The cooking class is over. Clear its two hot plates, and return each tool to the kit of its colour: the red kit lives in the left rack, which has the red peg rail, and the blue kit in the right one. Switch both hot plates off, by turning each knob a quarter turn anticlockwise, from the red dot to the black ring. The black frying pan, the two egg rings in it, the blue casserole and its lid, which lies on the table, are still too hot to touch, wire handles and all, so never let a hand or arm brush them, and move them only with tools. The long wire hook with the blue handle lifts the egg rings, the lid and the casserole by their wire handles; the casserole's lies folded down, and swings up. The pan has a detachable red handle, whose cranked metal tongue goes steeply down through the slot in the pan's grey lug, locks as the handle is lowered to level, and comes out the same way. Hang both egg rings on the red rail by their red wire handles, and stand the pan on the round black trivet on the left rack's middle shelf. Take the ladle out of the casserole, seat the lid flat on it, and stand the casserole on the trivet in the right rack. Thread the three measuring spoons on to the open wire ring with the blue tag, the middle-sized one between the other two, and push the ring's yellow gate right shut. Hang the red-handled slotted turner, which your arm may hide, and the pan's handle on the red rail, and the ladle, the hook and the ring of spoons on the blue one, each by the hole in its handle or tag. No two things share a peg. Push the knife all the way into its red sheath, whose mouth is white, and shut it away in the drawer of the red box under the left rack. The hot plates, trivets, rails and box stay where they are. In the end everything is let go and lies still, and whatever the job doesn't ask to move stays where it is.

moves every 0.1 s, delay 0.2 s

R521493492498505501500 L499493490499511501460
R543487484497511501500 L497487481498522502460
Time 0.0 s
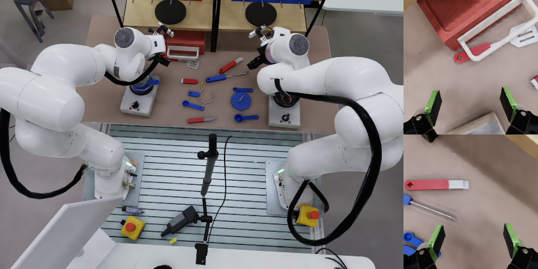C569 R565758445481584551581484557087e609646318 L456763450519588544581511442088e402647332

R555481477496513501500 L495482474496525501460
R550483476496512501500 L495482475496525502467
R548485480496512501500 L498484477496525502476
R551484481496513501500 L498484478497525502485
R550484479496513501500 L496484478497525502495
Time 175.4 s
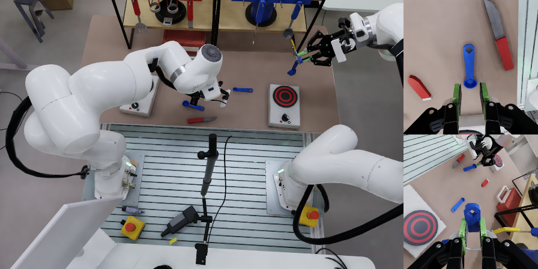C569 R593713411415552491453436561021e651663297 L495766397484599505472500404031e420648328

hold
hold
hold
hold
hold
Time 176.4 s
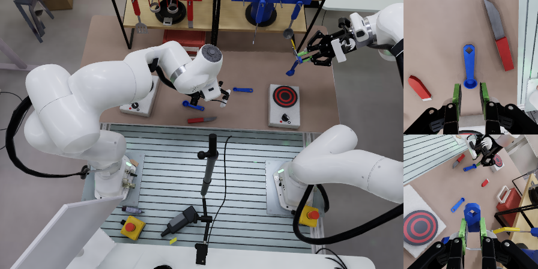C569 R593713411415552491453436561021e651663297 L495767397483598505472500404031e420648330

L497516503
L498511501
L497513500
L497511502
L498507502
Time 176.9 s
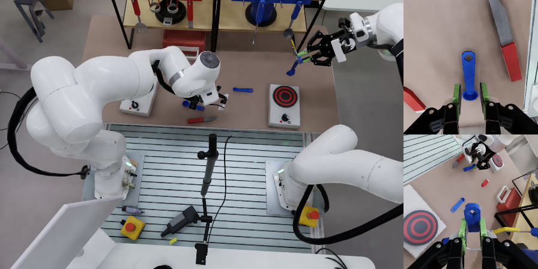C569 R593713411415552491453436561021e651663297 L494776397484599505472500404031e421648335

L499506501
L498507500
L498508501
L498507501
L499504501
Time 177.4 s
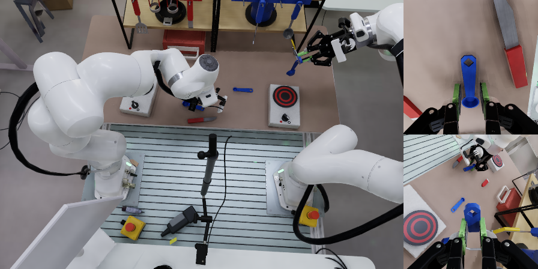C569 R593713411415552491453436561021e651663297 L493780397484599505472500404031e422649339

hold
hold
hold
hold
hold
L499500500500500500469
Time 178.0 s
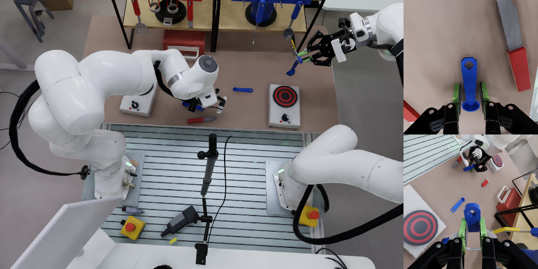C569 R593713411415552491453436561021e651663297 L493781397484599505472500404031e422649340

L499500500500500500469
L500500500500500500471
L500500500500500500481
L500500500500500500484
L500500500500500500484
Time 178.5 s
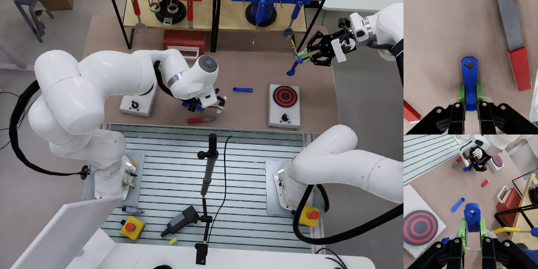C569 R593713411415552491453436561021e651663297 L493781397484599505472500404017e421649337

L500500500500500500484
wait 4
L498479502499499499490
L497457504499499498490
L512450511499498493490
L530461513498496488490
L538474520496496485490
L538472524496496485490
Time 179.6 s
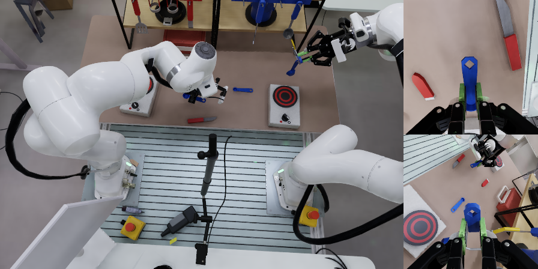C569 R593713411415552491453436561021e651663297 L496765400491599505475502403016e420648328

L539468519497496486490
L540469517497496487490
L540473519498496488490
L542474519498497489490
L537478516498498491490
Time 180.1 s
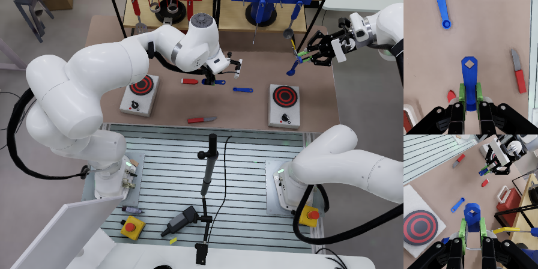C569 R593713411415552491453436561021e651663297 L519749412519598499484502401016e420648339

L532481513498498494490
L528485511499498495490
L530484511499498496490
L530484513499498496490
L530485513499499496490
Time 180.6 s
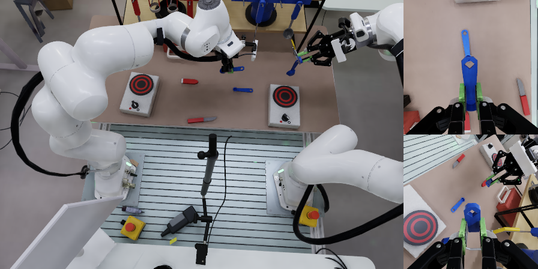C569 R593713411415552491453436561021e651663297 L536739419531595498488502401016e423651351

L530485512499499496490
L530484512499498496490
L530484512499498496490
L529486513499499496490
L529485513499499496490
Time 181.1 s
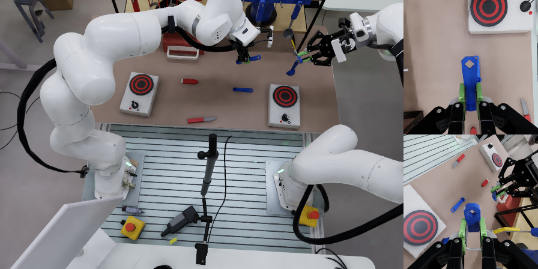C569 R593713411415552491453436561021e651663297 L552731425539592497491501400016e427655363

L529485513499498496490
L528488509499499497490
L525493506
L522495505500499499490
L516495505
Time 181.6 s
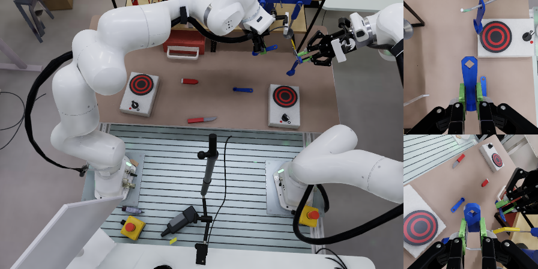C569 R593713411415552491453436561021e651663297 L567724429546589496492500400016e433661372

L512498502
L511500500
L511501500
L509501500
L507500501
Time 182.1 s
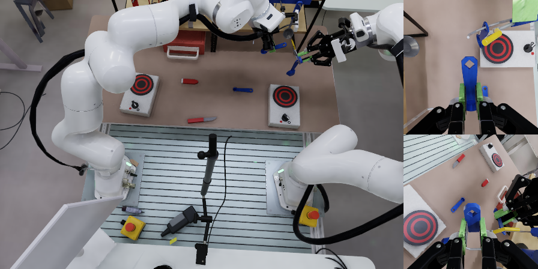C569 R593713411415552491453436561021e651663297 L574723430547588497493500400016e438666375

L507500500
L508501500
L506501500
L503501500
hold
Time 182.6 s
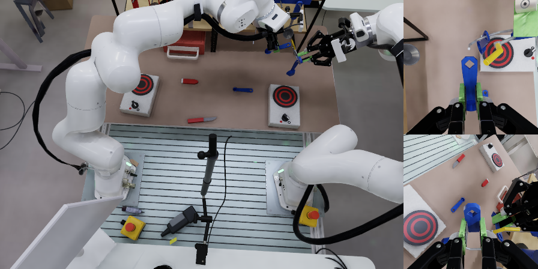C569 R593713411415552491453436561021e651663297 L577723430547588497493500400016e440668376

hold
hold
L506503499
L513504499499500500490
L514508499
L509510501499500498490
